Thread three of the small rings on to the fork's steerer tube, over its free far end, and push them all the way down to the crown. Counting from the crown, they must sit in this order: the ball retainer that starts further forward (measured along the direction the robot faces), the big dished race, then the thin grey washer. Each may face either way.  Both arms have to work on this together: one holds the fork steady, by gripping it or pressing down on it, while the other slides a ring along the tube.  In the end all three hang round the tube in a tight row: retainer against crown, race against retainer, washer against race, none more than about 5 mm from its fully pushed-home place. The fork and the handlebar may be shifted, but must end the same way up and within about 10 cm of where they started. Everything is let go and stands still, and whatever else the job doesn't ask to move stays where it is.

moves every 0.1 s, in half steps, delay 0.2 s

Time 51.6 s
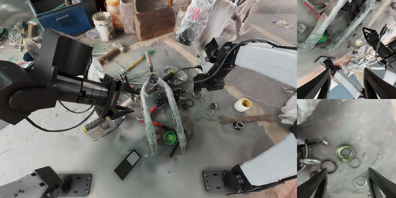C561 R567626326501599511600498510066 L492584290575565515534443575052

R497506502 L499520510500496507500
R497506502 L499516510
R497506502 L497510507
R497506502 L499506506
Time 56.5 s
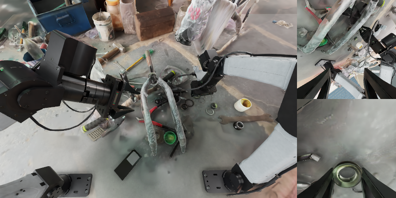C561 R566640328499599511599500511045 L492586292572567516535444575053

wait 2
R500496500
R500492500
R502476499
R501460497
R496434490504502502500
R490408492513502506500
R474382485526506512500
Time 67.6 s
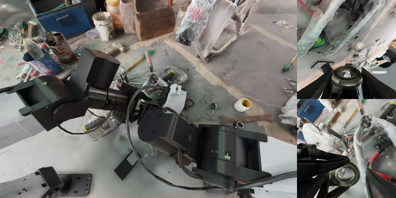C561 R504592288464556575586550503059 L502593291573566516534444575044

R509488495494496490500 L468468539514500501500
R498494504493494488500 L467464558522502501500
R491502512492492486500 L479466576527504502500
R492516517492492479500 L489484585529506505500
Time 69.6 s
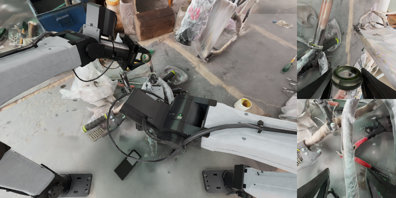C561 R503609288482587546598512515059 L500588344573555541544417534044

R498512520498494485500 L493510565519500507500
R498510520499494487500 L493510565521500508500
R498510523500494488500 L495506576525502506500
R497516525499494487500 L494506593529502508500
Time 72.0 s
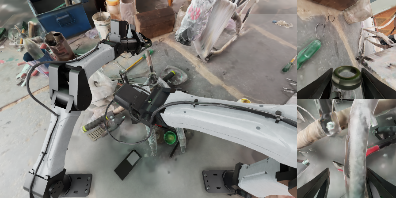C561 R498625297489592538598503522059 L502612395573538556551414493044

R515518512502502492500 L486518516
R515520512504502491500 L486524516
R514520510504502491500 L485520514
R514516510505502492500 L484514512
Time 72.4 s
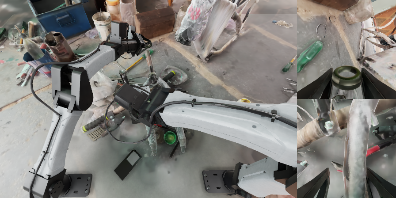C561 R498626297490592538598502522059 L502614396573538556551414492044

R515512509505502492500 L484506512
R517514508505502492500 L484502512
R517514508504502491500 L486504511
R515510509503502493500 L486504511
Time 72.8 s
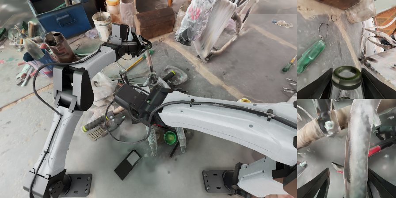C561 R498626297489592538598502522059 L502615396573538556551414492044

R512506509503502493500 L486506508
R509504506 L490506506
R505502504 L495504503
hold
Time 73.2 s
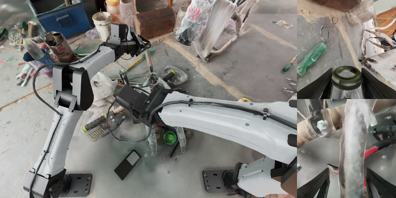C561 R499628298492592539598499521059 L501615397573538557551414492044

hold
hold
hold
R502500499500500500491 L501504497500500500490
R503500498500500500491 L500506493
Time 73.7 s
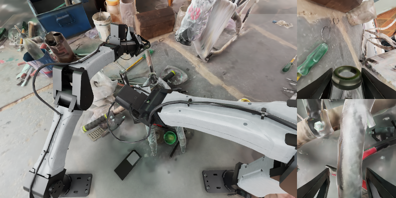C561 R500628298493592539598499521057 L500615398573538557551414492044

R504500500500500500482 L502512487
R504498500500500500482 L500518481
R503498501501500502482 L500504481
R502496499501500502482 L502484480
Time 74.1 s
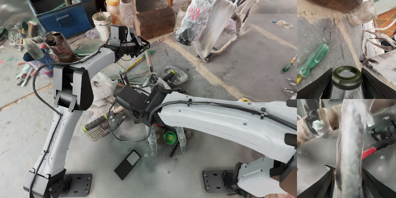C561 R500628298493592539598498521035 L500619397572538557551414493044

R499500498499500503482 L502468485
R499504498499500503491 L503456486
R499504498499500503491 L506452487
R499504498499500503491 L506452487
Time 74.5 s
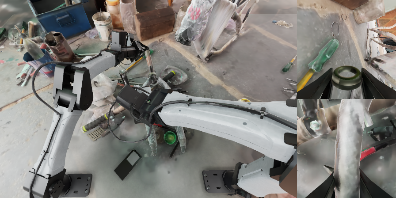C561 R500628299494592539598498521029 L499623396572540557552415494044

L506452487
R501504497 L507452489
L506454491
R501504497 L504460495
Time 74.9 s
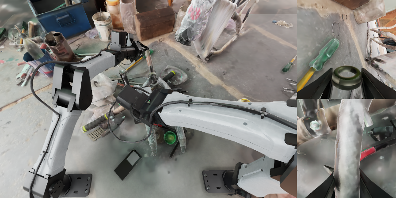C561 R500628299493592540598498521029 L499621396571540558552415494044

R501504497 L504476495
R501504497 L504496495
R501504497 L504510495
R501504497 L502512496
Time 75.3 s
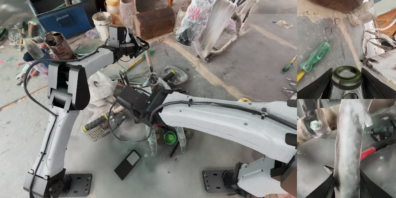C561 R500628299493592540598498521029 L499616396572537559551415491044

R499504498 L503508498
R501504497 L502508499
R501504497 L502506499
R501504497 L502506499
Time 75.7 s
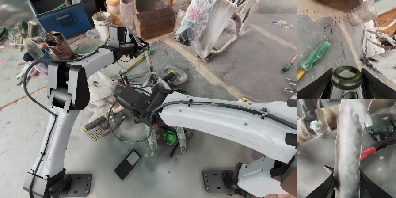C561 R500628299493592540598498521029 L499616395572538558551414492044

L502508499
R501504497 L502506499
L502506499
R501504497 L502506499
R501504497 L502506499
R501504497 L502504499
R501504497
R501504497
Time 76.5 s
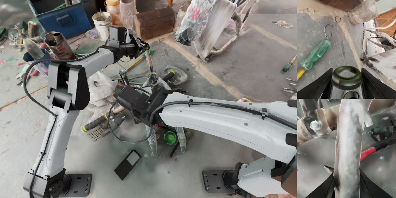C561 R500628299493591540598498521029 L499617395572538558551414492044

R501504497
R501504497 L501500494497498499490
R501504497 L501498486496498498490
R501504497 L501490478495496496490
R501504497 L504466479497496495490
L505466481497498495490
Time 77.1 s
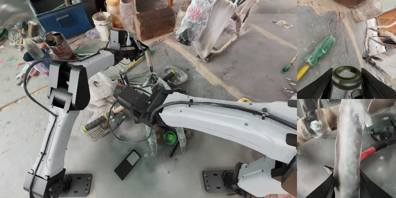C561 R500628299493591540598499521029 L499620393572540557551414496044

L508468483
L507472481497500495490
L507474481
R501504497 L507474481498502497490
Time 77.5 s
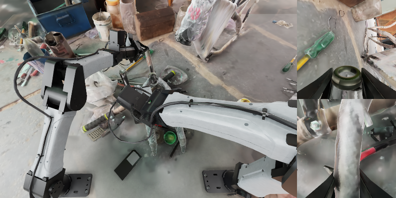C561 R500628299493591540598499521029 L499619390572541556550413499044

L507476481498504497490
L508478486
L509478488
L510480489
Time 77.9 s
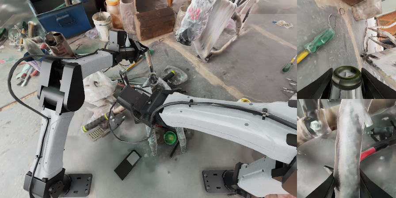C561 R500628299493591540598499521029 L499618389572541556550413500044

L510480489499506498490
L510480489
L510478489501506497490
L510480489501506497490
L509484492
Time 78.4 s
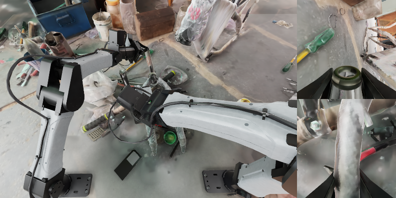C561 R500628299493591540598499521029 L499618388572542556550413501044

L507490496
R501504497 L501496502
L499496503
L499496503
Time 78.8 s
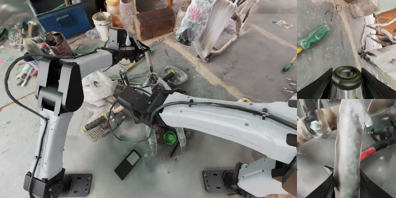C561 R500628299493591540598499521029 L500616387574541554549413500044

L499496503
L499496503
L499496503
L499496503
L499496503
L499496503
L499496503
L501500502
L506502501
L507508500
L510512501
L512516500
L512518500
L512518500
L511518498
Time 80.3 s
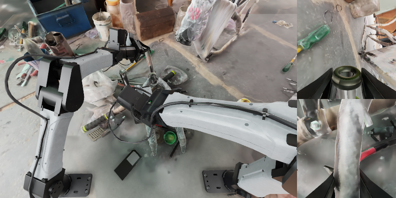C561 R500628299493591540598499521029 L501616387573541554549413500044

L511516498
R501504497 L509518499
L509518499
L511518498
L511518498
L508518498
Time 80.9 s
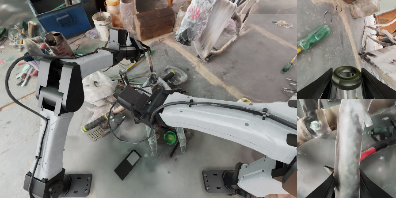C561 R500628299493591540598499521029 L501616387573541555549413499044

L508518498
L506522494
L505524492493502500490
L505524492493502500490
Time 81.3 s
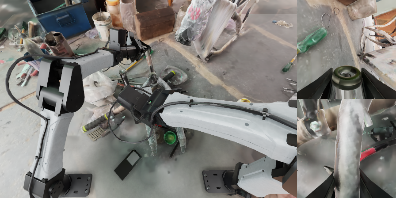C561 R500628299493591540598499521029 L501615388573539556549413497044

L506524494494502499490
L504524495
L504522495
L502520496
L503520498
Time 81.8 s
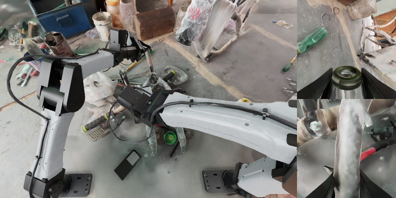C561 R500628299493591540598499521029 L502616388573538556548412498044

L503520498
L503518498
L503518498
L503514498
L503512498
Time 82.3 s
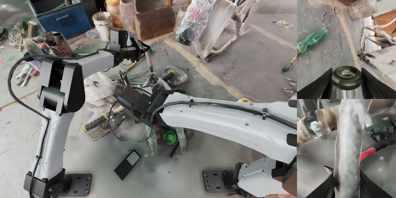C561 R500628299493591540598499521029 L502617388573539556548412498044

L503512498
L502512496
L502512496
L502510496
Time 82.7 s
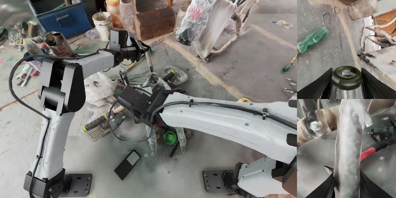C561 R500628299493591540598499521029 L502617388573539556548412498044

L502510496
L502510496
L501510497
L501510497
L501510497
L502510496
L501510497
L501510497
L501510497
L501510494
L502508492497502502490
L501508490
L502506487494502501490
L503504482493504500490
L501504476490506499490
L501502476491506501490
L503502470488508500490
L503498467488508500490
L504498469488508500490
L505498474493508500490
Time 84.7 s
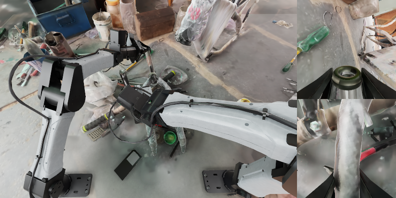C561 R500628299492591540598499521029 L501617387574541554548412501044

L504496479496506500490
L505496481
L503496482
L504496483
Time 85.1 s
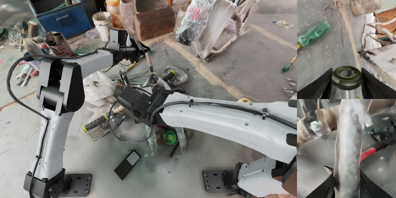C561 R500628299492591540598499521029 L502617386575541552547412501044

L504496483
L504496483
L504496483
L504496483
L504496483
L502496485
L502496485
L504496483
L503496486
L504498491498502501490
L503498493501500502490
L503498498
L504500502
L503502505503498501490
L504502510
L502504511
L502504511504496502490
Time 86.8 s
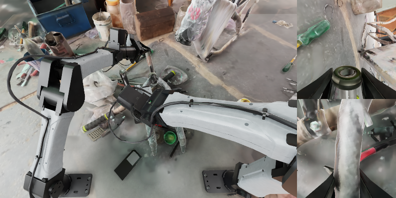C561 R500628299492591540598499520029 L502617386576541551547412502044

L499504510505496504490
L497506511505494504490
L496504509505494504490
L496506509505494504490
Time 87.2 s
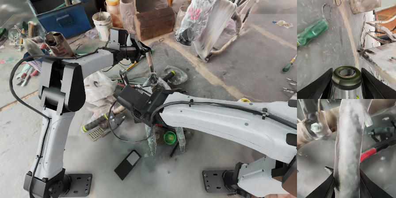C561 R500628299492591540598500520029 L502617386576541550546411501044

L496506509503494505490
L496506509503494505490
L496504509505494504490
L496504509505494504490
L496506509503494505490
L496506509503494505490
L496504509505494504490
L496504509505494504490
L497504507502494503490
L496504505502496503490
L497502502
L497502499
L496500493499496503490
L496500486
L496500486498498504490
L496498482496498505490
L496494479
L497494480
L496494486
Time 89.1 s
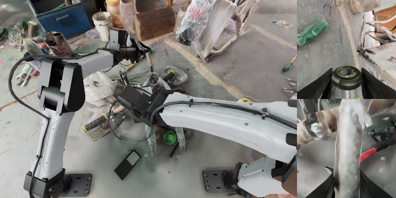C561 R500628299492591540598500520029 L502617385576540550546411501044

L495494489
L495494489
L495494489
L495494489
L495494489
L495494489
L495494489
L495494489
L495494489
L495494489
L495494489
L497492483497498507490
L498492478495498510490
L500490465488500519490
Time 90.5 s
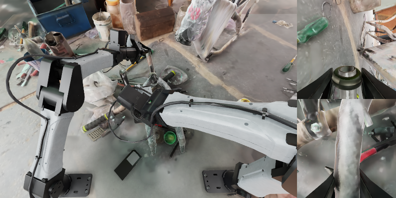C561 R500628299492591540598500520029 L502617385576541550546411501044

L503490458488500526490
L502488454491502531490
L504488453493504535490
L505486450496502535490
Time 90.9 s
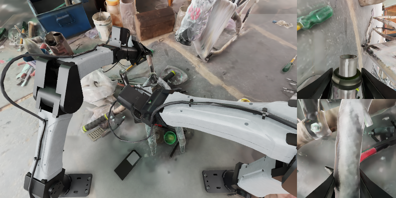C561 R500628299492591540598500520029 L503618379572553544555417511044

L503486451500502535490
L503486449500500535490
L502486447502500534490
L500500500500500500490
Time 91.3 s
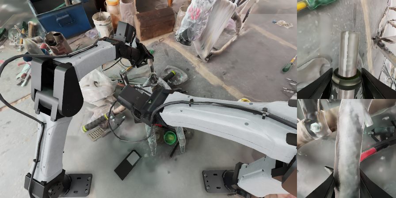C561 R500628299492591540598500520029 L505618371566566537566426515044

L500500500500500500490
L496502509500500493490
L495502510
L495502510
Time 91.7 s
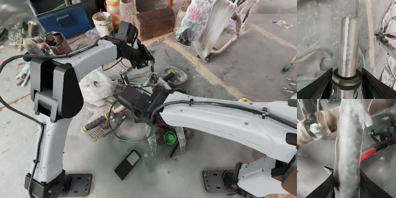C561 R500628299492591540598500519029 L506618369565568535567428516044

L493500507504498502490
L493500504503496505490
L492496498505496511490
L490492492507496519490
L490490487509496523490
L491486482510496524490
L491488475507496524490
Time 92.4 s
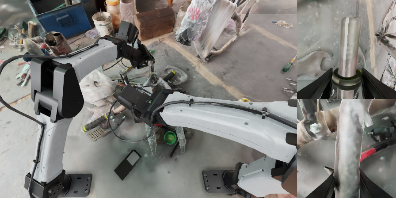C561 R500628299492591540598500519029 L506618369562570536570430515044

L494488471505498520490
L494488468504500518490
L494488468503500517490
L495488465502500515490
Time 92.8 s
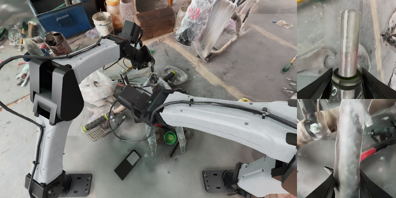C561 R500628299492591540598500519029 L506618366555575538576437516044

L495488465502500515490
L495488465501500513490
L495488465501500513490
L495490465501500513490
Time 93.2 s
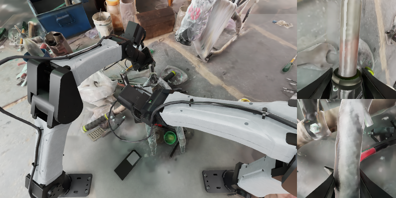C561 R500628299492591540598500519029 L507619362550578538579441516044

L494488464501500513490
L496490463501502509490
L496490463500502507490
L495490465500502507490
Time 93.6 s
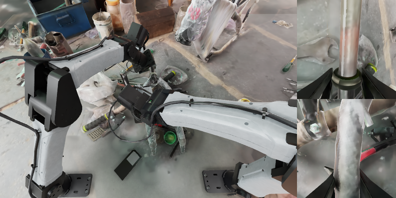C561 R500628299492591540598500519029 L507619359545580538582446516044

L495490465
L496492463
L495492465
L493492474
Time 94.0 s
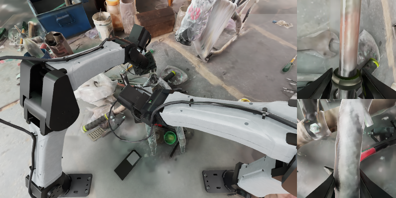C561 R500628299492591540598500519029 L508619355544582537584448516044

L493492476499498503490
L493494474
L493494474
L493494474499498503490
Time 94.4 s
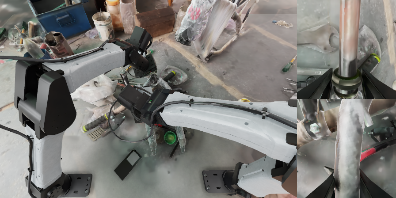C561 R500628299492591540598500519029 L508619352543582537584449515044

L493494476
L492492479
L492492484
L492492486
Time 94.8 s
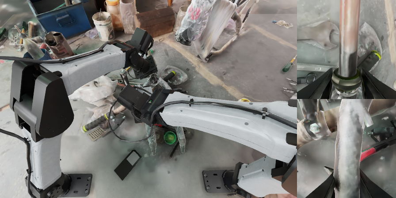C561 R500628299492591540598500519029 L508619350542582538585449515044

L492492486
L492492486
L492492486
L492492486
L492492486
L492492486
L492492486
L492492486
L492492486
L492492486
L493494488
L494498487
L497500488
L497502488
L497502488
L497502488
L497502488
L497502488
L497502488
L497502488
L497502488
L497502488
L497502488
L497502488
L497502488
L497502488
L497502488
R498500501502498499538 L497502488498498501517
R498500501502498499538 L496502490498498501517
R496488505504502502521 L493496497501498502511
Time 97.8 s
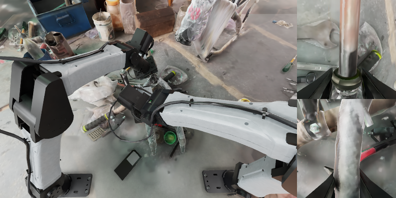C561 R501630298493592538598498521045 L509620349542583537585450515049

R487466513509506511500 L482484516503494501500
R487450510509506511500 L479480515503494501500
R489438505509508511500 L476472517504494500500
R489412493509508511500 L473454517503494498500
R481384488512506516500 L466438514503494498500
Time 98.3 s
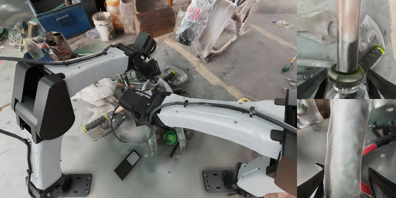C561 R504633296499594534597493523066 L510621347542584535586451515060

R480362487514506522500 L467404516508494498500
R490358487515508524500 L473368521513494494500
R514380496510510520500 L476344522515492491500
R506414506510510520500 L479358531520492487500
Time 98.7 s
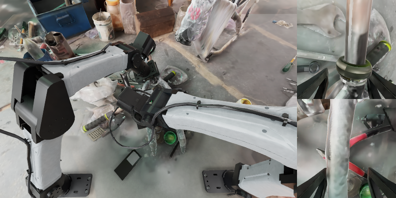C561 R506621291499594533597492525066 L508621343539588527588456518060

R518428510506508517500 L482346532522490486500
R511444510505508516500 L478364533523488488500
R515446509504508514500 L480366536525488487500
R535454511501506513500 L475368525518486484500
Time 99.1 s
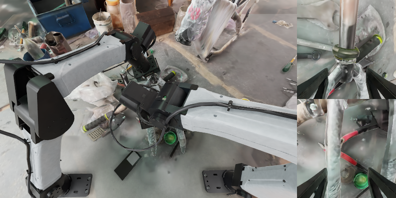C561 R511613289498594533597494523066 L508611342541588525587455519060

R561458514497506511500 L474356516513484483500
R579462517496504509500 L476348510511480479500
R551468511498502508500 L477362519517482482500
R524476504500500507500 L474384526521484485500
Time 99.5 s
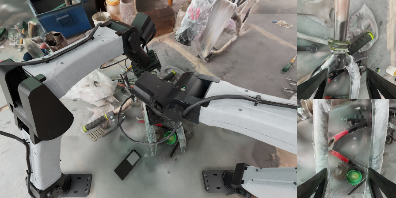C561 R520611291498596530598496521066 L509605339543588521585453524060

R533480503497500507500 L470388512516482483500
R562480509494502506500 L468382494509480480500
R581476513494504506500 L464376480504478476500
R557474509498500508500 L466388486506480480500
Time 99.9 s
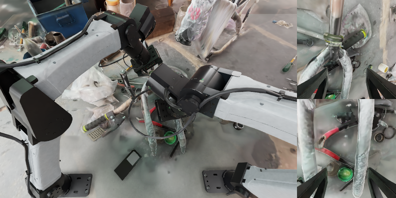C561 R527611292499597525598496521066 L509599337546586520582450529060

R554478511497498507500 L462404476504480479500
R562484513494498506500 L460420466499478479500
R576486521493500504500 L460420459495476477500
R549484514499498506500 L466416479504480479500
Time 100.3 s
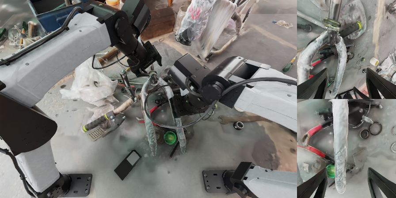C561 R539610294499598519598497519066 L508594329552584516576446537060

R544488522499496506500 L466418479504480479500
R549494531496496505500 L462428469501478478500
R564500543492498502500 L458434458497476476500
R559510553491496501500 L457434456496476474500
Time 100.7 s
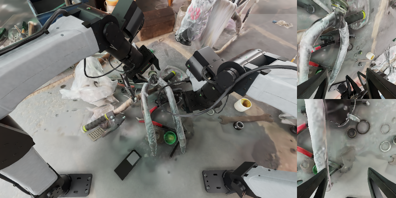C561 R549610298498599514598499519066 L506592321557581511569445547060

R550508566492496502500 L457436456495476473500
R547502572498496504500 L455442457493476474500
R530494559503496505500 L460446478499478479500
R531498558502496503500 L459450479499478479500
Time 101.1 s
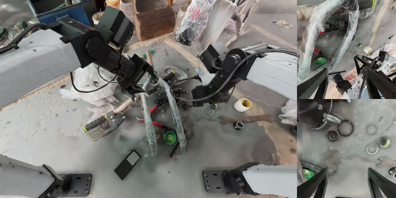C561 R561616305501600504598498518066 L503590309565576507559444557060

R533502564500498504500 L456454475498476478500
R540508569499500503500 L452458468495476480500
R531504554 L457452484500478481500
R521502546504500502500 L461454494501478483500
